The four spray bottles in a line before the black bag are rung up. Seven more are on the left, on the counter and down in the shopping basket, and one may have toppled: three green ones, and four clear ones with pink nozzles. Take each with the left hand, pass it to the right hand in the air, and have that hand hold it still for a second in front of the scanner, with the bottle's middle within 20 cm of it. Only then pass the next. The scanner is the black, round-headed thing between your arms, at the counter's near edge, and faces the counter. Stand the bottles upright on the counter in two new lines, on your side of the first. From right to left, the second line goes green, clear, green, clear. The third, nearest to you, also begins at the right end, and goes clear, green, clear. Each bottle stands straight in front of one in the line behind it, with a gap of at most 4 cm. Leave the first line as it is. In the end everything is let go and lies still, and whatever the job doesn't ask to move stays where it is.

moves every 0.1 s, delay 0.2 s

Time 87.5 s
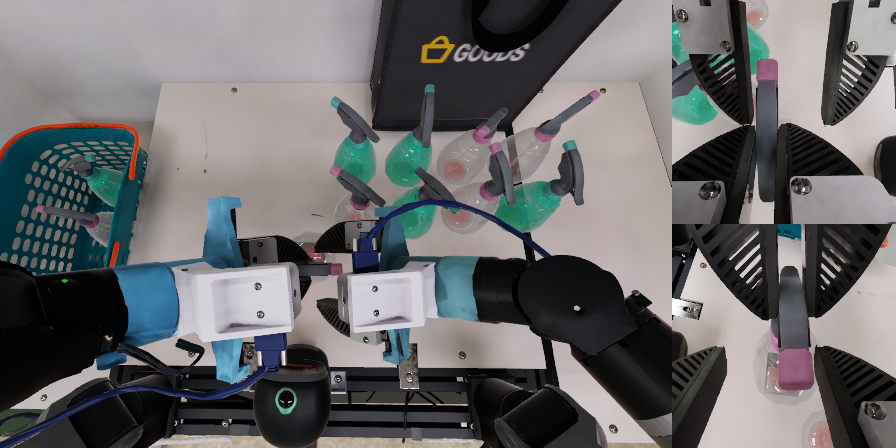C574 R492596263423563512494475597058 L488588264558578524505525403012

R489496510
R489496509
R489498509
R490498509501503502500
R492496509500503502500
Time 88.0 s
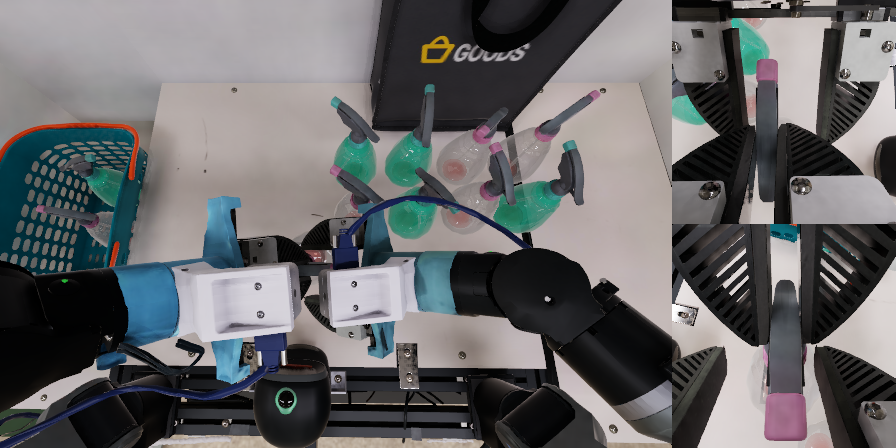C574 R488597264423563511493474596058 L488588264558578524505525403012

R494495508500503502500
R496495507500502502460
R497495507500502502460
R497495507500502502460
R497496502499501501470
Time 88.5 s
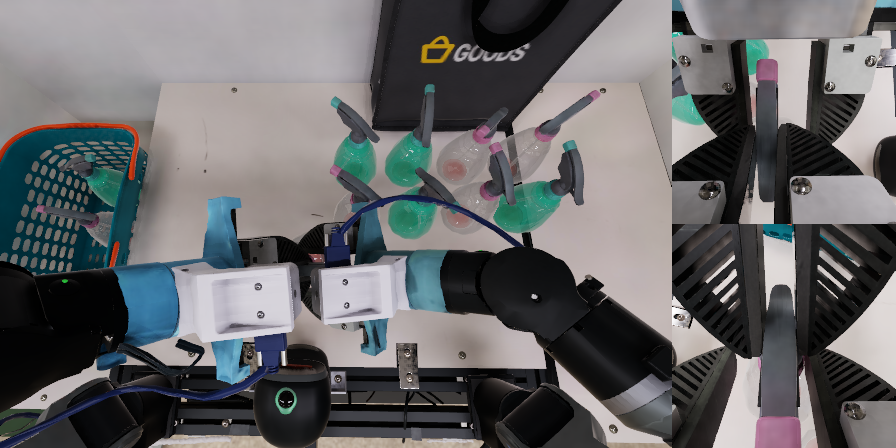C574 R486598265423563513494473596038 L488588264558578523505525403012

R497497501499501501470
R498497501499501501470
R498497501
R498497501
R498497500
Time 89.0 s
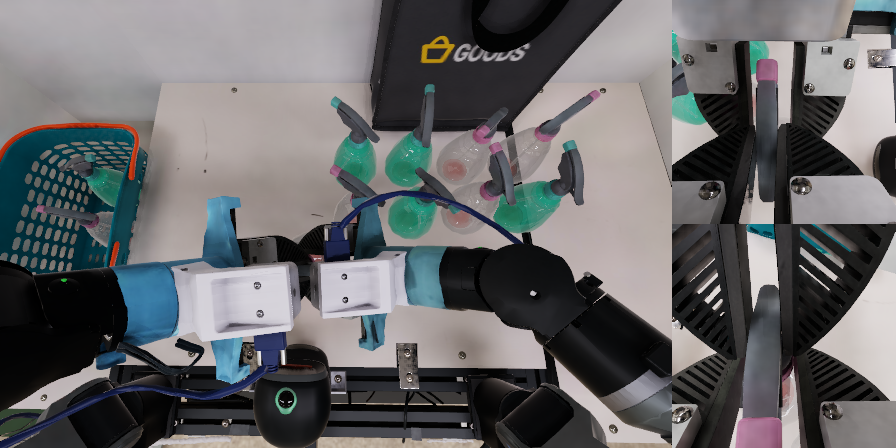C574 R486597266423563514495472596030 L488588264558578523506525403012

R499497500
R499497500
R499497500
R499498500
R499498500
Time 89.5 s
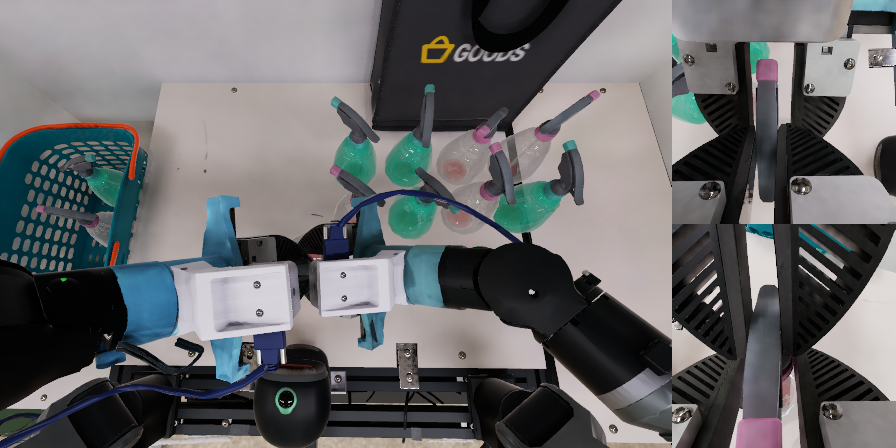C574 R486597266423563514495473596030 L488588264558578524506525403012

R499498500
R499498500
R499498500
R499498500 L500500500500500500533
L500500500500500500533
L500500500500500500525
R504505501502499498490 L499501499500500501506
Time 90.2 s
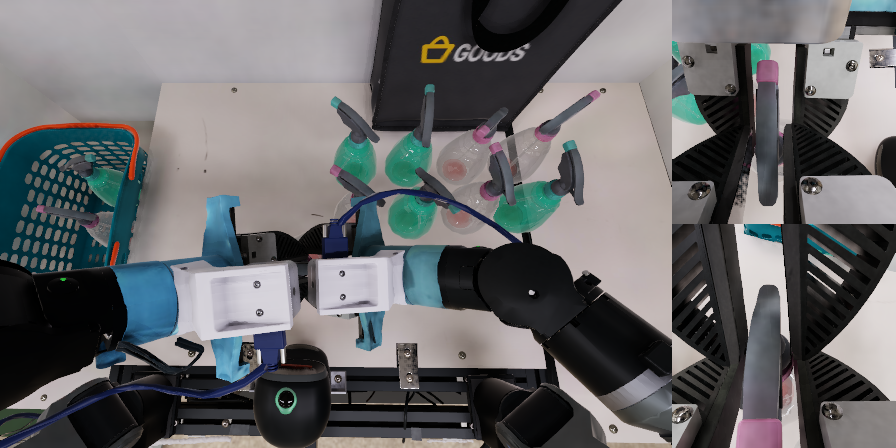C574 R485596266423562514497475597030 L488587265558578524506526404029

R505506501503499498490 L499502498
R504505500502499498490 L499501498
R504505499 L500501498
R503504500
R503504500
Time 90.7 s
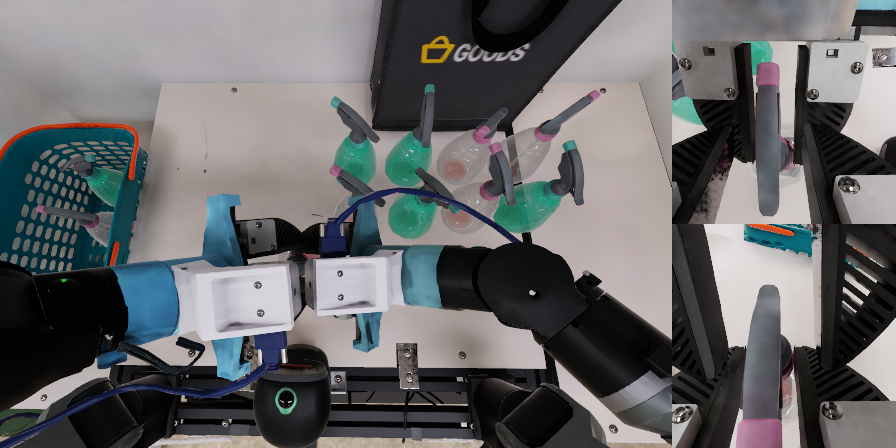C574 R484596266422561513496474597030 L488587265558578525505527404044

R502503500 L494495497
R502501500 L489489495
L486477488500502500500
L485466482500503499500
L489470484500503499500
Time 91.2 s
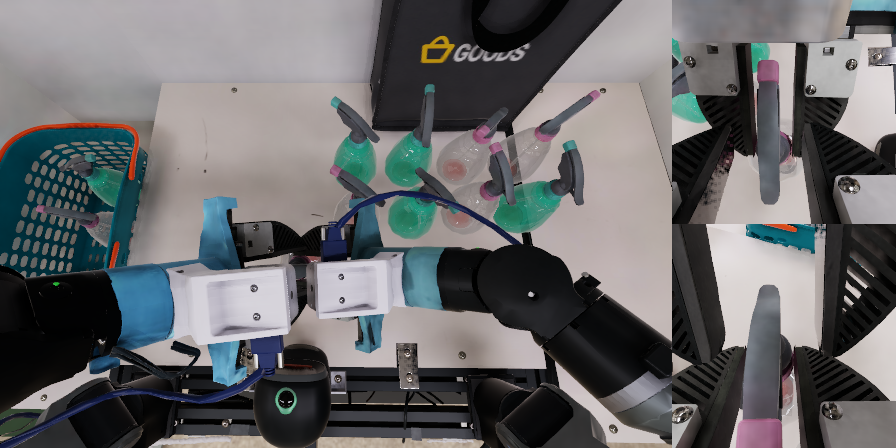C574 R485597266423562513495474596030 L487586263557578524505526403044

L479478495500499499500
L468486505500494499500
L466488508501493499500
L468498511500493499500
L469509515499492499500
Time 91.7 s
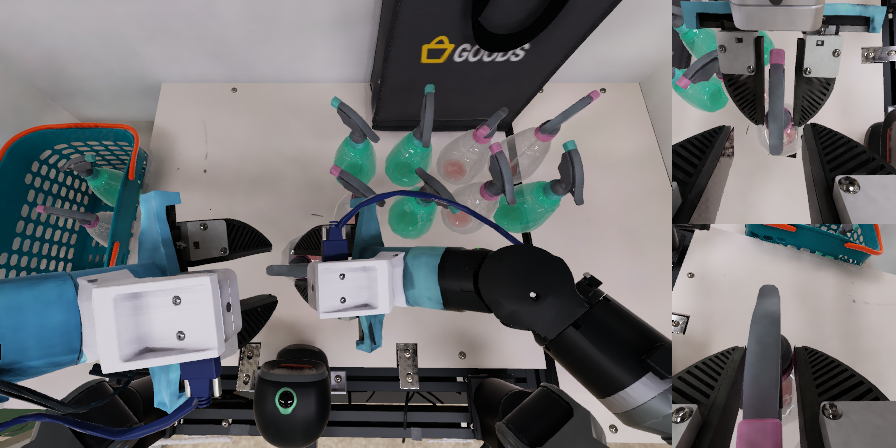C574 R485597266423562513495474596030 L478577262557578526508526404044

L472515516499492499500
L472518517499492499540
L471516519499492499540
L475512518500493498536
L475511518500493498517
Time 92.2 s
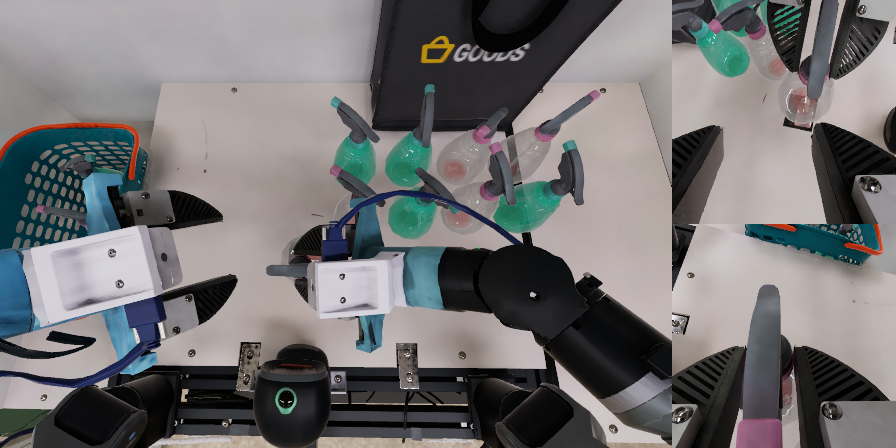C574 R485597266423562513496474596030 L465581270553578533522525406067

L473513519499492498507
L476513517499493498500
R509501498498504501490 L475515518498493498500
R518502496496507501490 L472516519498493498500
R519502496496508501490 L476513517499494498500
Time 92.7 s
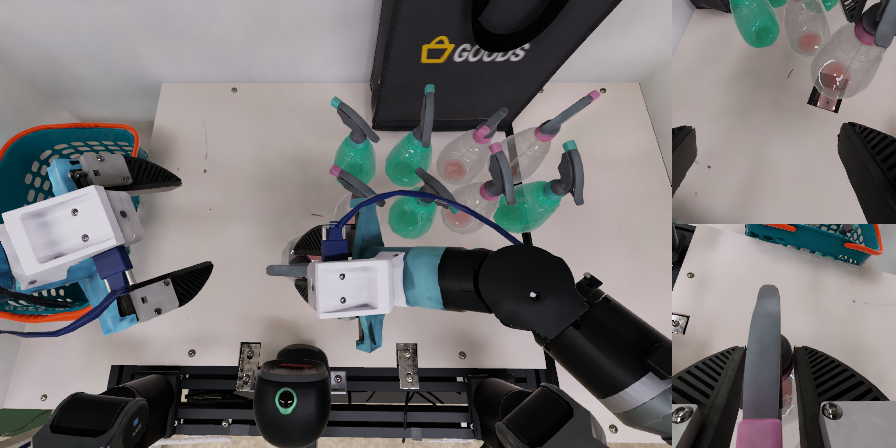C574 R485597266423562514496474596030 L453586277550577539534524409094

R525502494494511502490 L474514517499494498500
R531503492492514502490 L471514519498493497500
R529503493492513502490 L474513517498493497500
R531504493492514502490 L473513517498494497500
R535503494492516502490 L471514518498493497500
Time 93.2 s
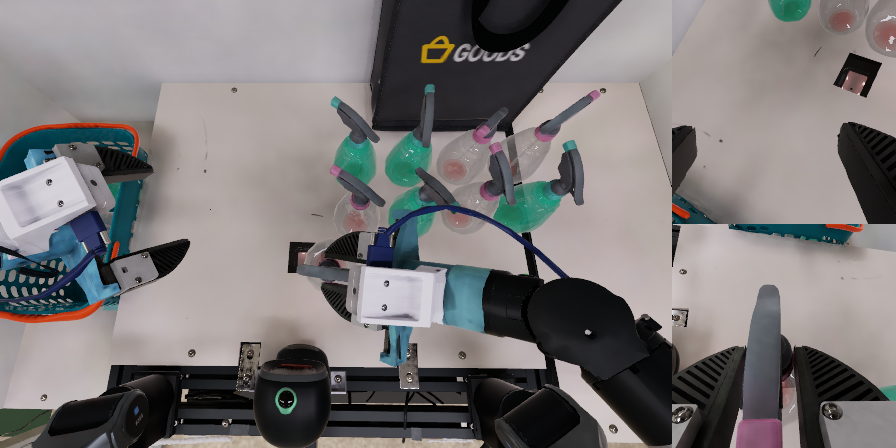C574 R496597264424561522511479597030 L441591285547577543545521413094

R531503495493514502490 L474512516499494497500
R531504499494515501490 L472511517499494497500
R533505502494516501490 L469511518499494496500
R529505503495515501490 L472509517500495497500
R530505504495515501490 L470509517500494496500
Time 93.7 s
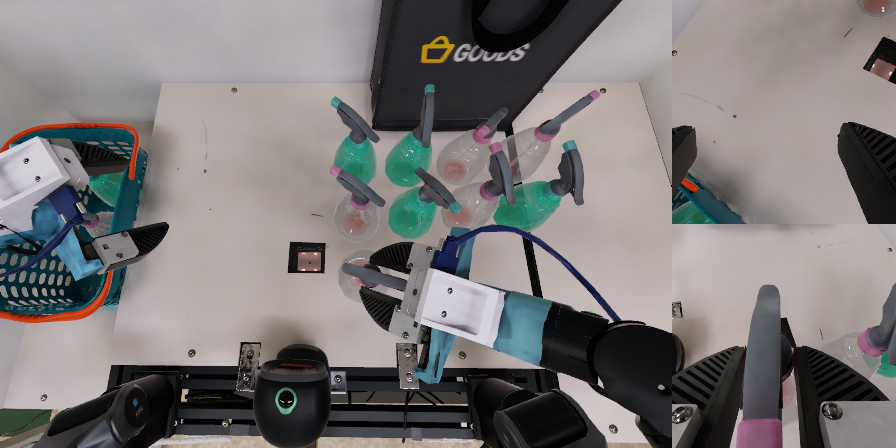C574 R509597263428561533532487594030 L429597291544578545554517417094

R531504505495516501490 L467509518500494496500
R527504504496514500490 L471508517500495496500
R528504504496515500490 L470508517500495497500
R530505504495517500490 L467509518500494496500
R527505503495515501490 L471508516501494497500
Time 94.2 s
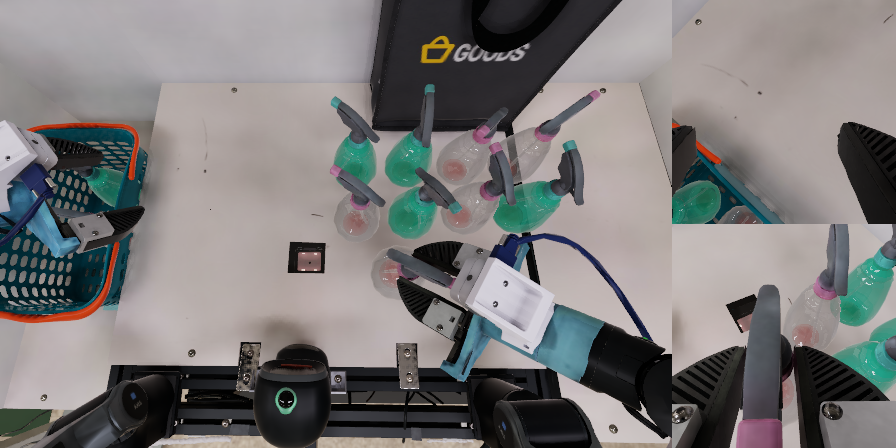C574 R522598266437563546553491584030 L416602298543577547562513422094

R527505504495515501490 L469509516501494496500
R529505504496516501490 L467510517501494496500
R525504504497514501490 L471509516501494496500
R527505504496515501490 L469510516501494496500
R529505504496516501490 L467510517501493497500
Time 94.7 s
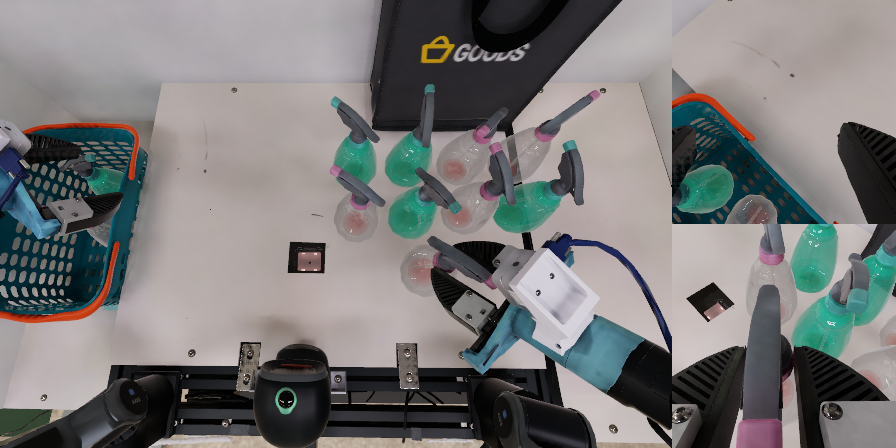C574 R535599268449565557571494570030 L403606304542576550569509428094

R526505504496514501490 L470508515501494497500
R527505504497515501490 L468509515501494497500
R530505504497516501490 L466511517501493496500
R527504503497515502490 L470509515501494496500
R528504502497515502490 L469510515502494496500
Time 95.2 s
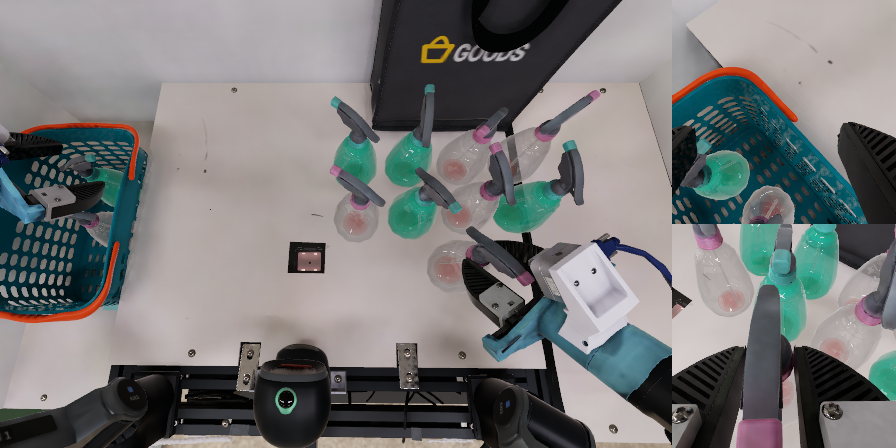C574 R547600270463566565585495553030 L390611310540575553576506435094

R530504502497516502490 L466510516502493496500
R526504501497514501490 L470508514502494497500
R530506502498517502490 L469509515501494497500
R535507503499520502490 L466510516501493496500
R528505504500516501490 L475507512501494496500
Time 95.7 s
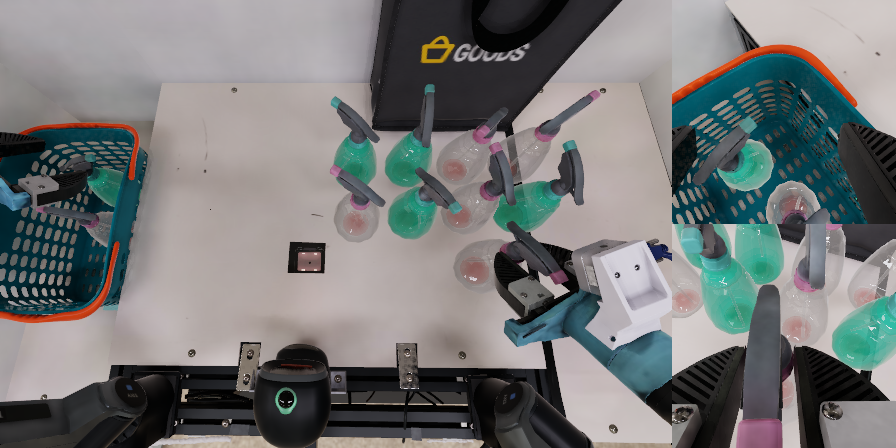C574 R559601271478568570594497533030 L377617316538573556581503441094

R531505505502517501490 L478507510501494496500
R533506505502518501490 L481505509502495496500
R528506504502516502490 L484503508502496497500
R525504504503515502490 L490501505501497497500
R523503504503514503490 L496499502
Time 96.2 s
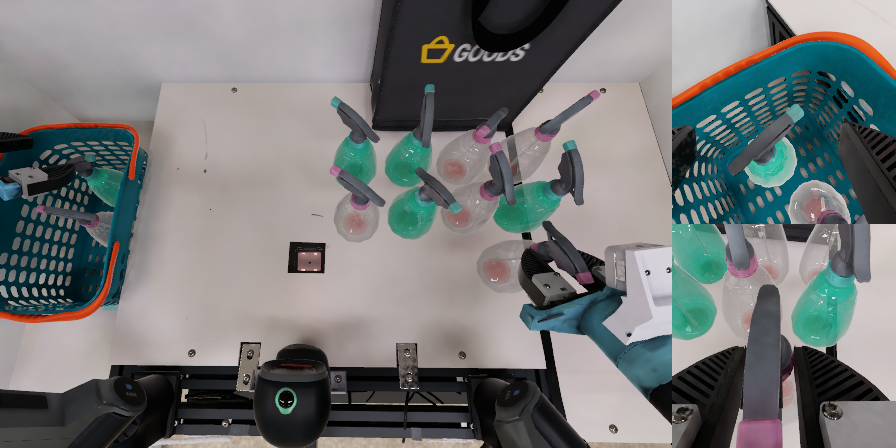C574 R570603272495568573599497510030 L367621320536572559585501447094

R522503504503513502490 L499498501
R520502504503511502490 L500498500
R514502503502508502490 L500498500
R512501503502507503490 L500498501
R511502502502507503490
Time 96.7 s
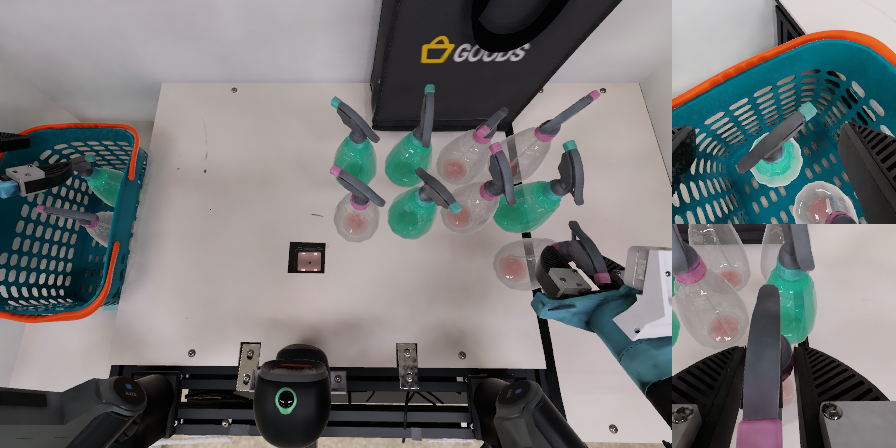C574 R578604272506565575600497495030 L366621321535572560586500449094

R512502502502508503490
R512503502502508502490
R513502502502508502490
R510502502502506502490
R507501503502504502490
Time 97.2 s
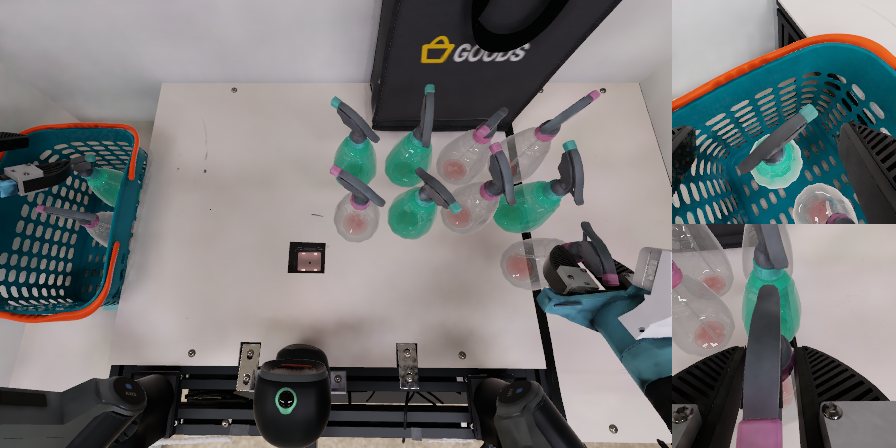C574 R582605272512564576599498487030 L365621321536571560586499449094

R505501503501503502490
R504501502501502502490
R503501502
R502501502
R501501502
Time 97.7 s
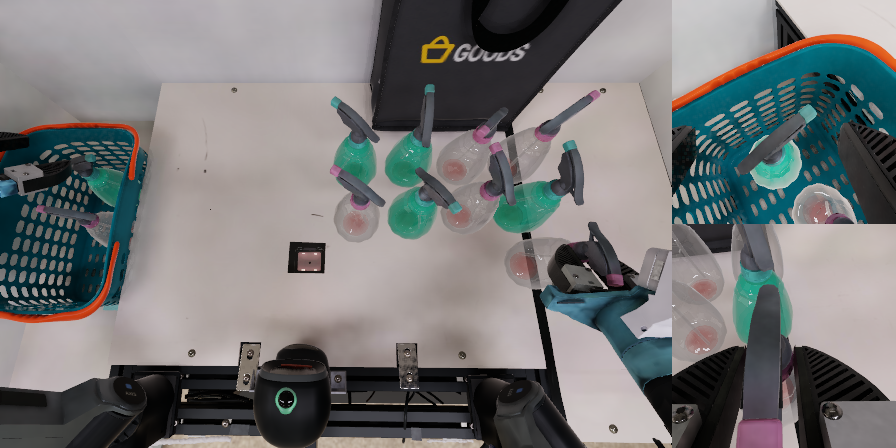C574 R584605272514563576599498483030 L366621321536571560586499449094

hold
hold
hold
hold
hold
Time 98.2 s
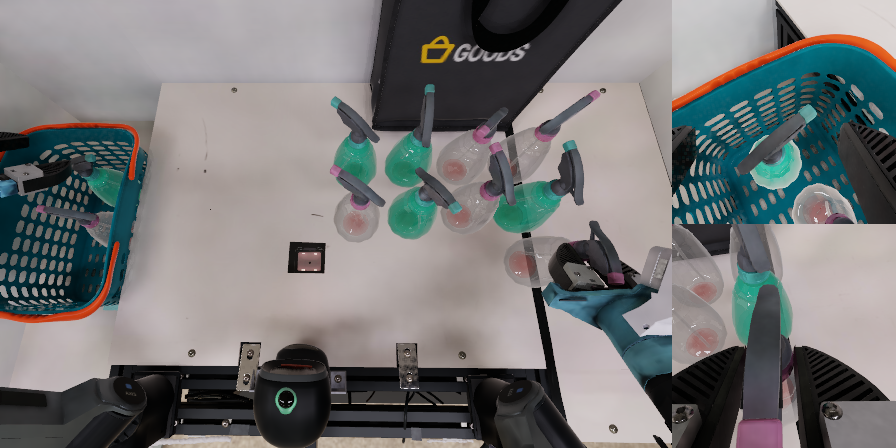C574 R584605273514563576598500482030 L366621321536571560586499449094

R500503499 L501512502
R500506497 L502525504501501501500
R500507497 L502532505
R499507497 L501535505
R498506497 L501529505
R498505497 L502523505
R497503499 L502514504
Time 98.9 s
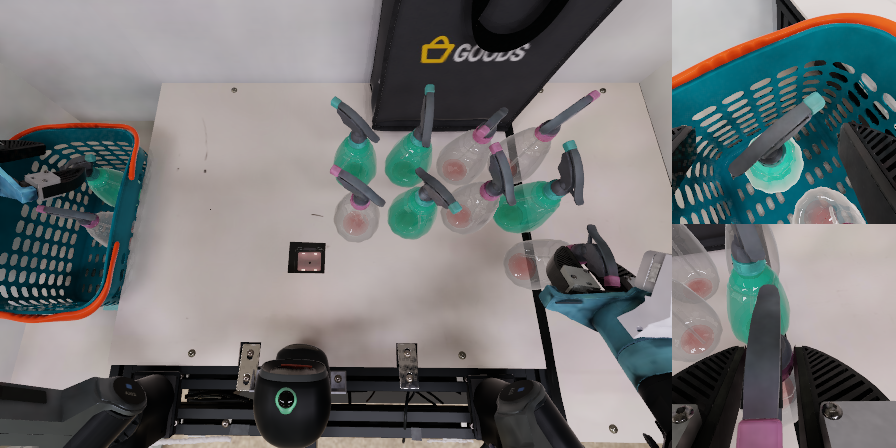C574 R585608272515563576598499482030 L366630322537570561586498450094

R496501500 L502508503
R495500500 L502504501
R495500500 L502503501
R495500500500499501520 L502503501500501502460
R496500500500499501520 L502503501500501502460
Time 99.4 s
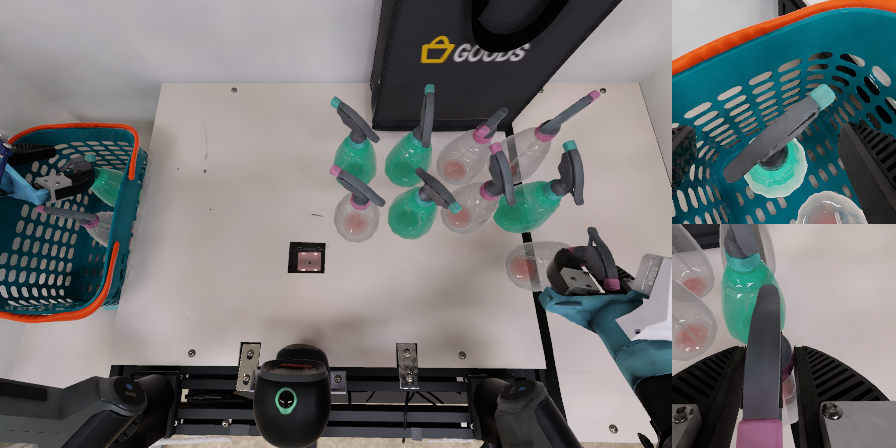C574 R585608272516563576598499481030 L366634323536570561586499450094

R498500500500499501517 L501502500500501501460
L501501500500500501460
L500500500500500500460
L500500500500500500468
L500499500500500500485
